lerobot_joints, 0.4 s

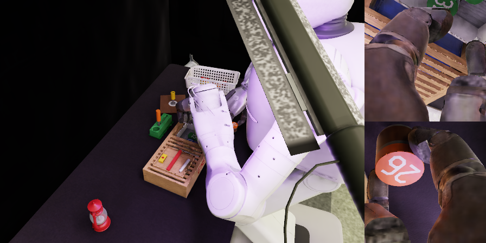R joints 71 -63 -23 133 -135 18 -23, 223 -106 50, 6 -7 -100, -77 -64 0, 30, tips -48 -76 199, -47 -115 200, -26 -77 96, -5 -81 91, 14 -87 80. L joints 35 -36 38 118 -124 47 -28, 351 24 112, -6 -8 -99, 96 -27 -3, 21, tips -41 81 194, -41 110 194, -22 72 103, -2 75 100, 16 82 88. Camera 82 756 804, 30 -69 -66, -91 -40 1
{"right_j1.pos": 71.1, "right_j2.pos": -63.3, "right_j3.pos": -22.6, "right_j4.pos": 132.7, "right_j5.pos": -134.9, "right_j6.pos": 17.8, "right_j7.pos": -23.2, "right_grip.pos": 32, "right_thumb_x.pos": -47.9, "right_thumb_y.pos": -75.5, "right_thumb_z.pos": 199.2, "right_index_x.pos": -46.6, "right_index_y.pos": -115.1, "right_index_z.pos": 199.7, "right_middle_x.pos": -25.6, "right_middle_y.pos": -77.0, "right_middle_z.pos": 96.2, "right_ring_x.pos": -5.2, "right_ring_y.pos": -81.2, "right_ring_z.pos": 91.4, "right_little_x.pos": 14.0, "right_little_y.pos": -86.7, "right_little_z.pos": 80.5, "left_j1.pos": 35.2, "left_j2.pos": -35.9, "left_j3.pos": 37.6, "left_j4.pos": 118.5, "left_j5.pos": -124.0, "left_j6.pos": 47.2, "left_j7.pos": -28.1, "left_grip.pos": 22, "left_thumb_x.pos": -40.9, "left_thumb_y.pos": 81.1, "left_thumb_z.pos": 194.4, "left_index_x.pos": -40.5, "left_index_y.pos": 110.0, "left_index_z.pos": 194.2, "left_middle_x.pos": -21.9, "left_middle_y.pos": 71.9, "left_middle_z.pos": 103.0, "left_ring_x.pos": -2.0, "left_ring_y.pos": 75.2, "left_ring_z.pos": 100.1, "left_little_x.pos": 16.2, "left_little_y.pos": 82.2, "left_little_z.pos": 87.7}

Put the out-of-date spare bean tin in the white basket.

{"right_j1.pos": 72.0, "right_j2.pos": -64.2, "right_j3.pos": -22.0, "right_j4.pos": 134.1, "right_j5.pos": -134.1, "right_j6.pos": 18.8, "right_j7.pos": -22.8, "right_grip.pos": 11, "right_thumb_x.pos": -47.9, "right_thumb_y.pos": -75.5, "right_thumb_z.pos": 199.2, "right_index_x.pos": -46.6, "right_index_y.pos": -115.0, "right_index_z.pos": 199.7, "right_middle_x.pos": -25.6, "right_middle_y.pos": -77.0, "right_middle_z.pos": 96.2, "right_ring_x.pos": -5.2, "right_ring_y.pos": -81.2, "right_ring_z.pos": 91.4, "right_little_x.pos": 14.0, "right_little_y.pos": -86.7, "right_little_z.pos": 80.5, "left_j1.pos": 35.2, "left_j2.pos": -35.9, "left_j3.pos": 37.6, "left_j4.pos": 118.5, "left_j5.pos": -124.0, "left_j6.pos": 47.2, "left_j7.pos": -28.1, "left_grip.pos": 23, "left_thumb_x.pos": -40.9, "left_thumb_y.pos": 81.2, "left_thumb_z.pos": 194.4, "left_index_x.pos": -40.5, "left_index_y.pos": 110.0, "left_index_z.pos": 194.2, "left_middle_x.pos": -21.9, "left_middle_y.pos": 71.9, "left_middle_z.pos": 103.0, "left_ring_x.pos": -2.0, "left_ring_y.pos": 75.2, "left_ring_z.pos": 100.1, "left_little_x.pos": 16.1, "left_little_y.pos": 82.4, "left_little_z.pos": 87.6}
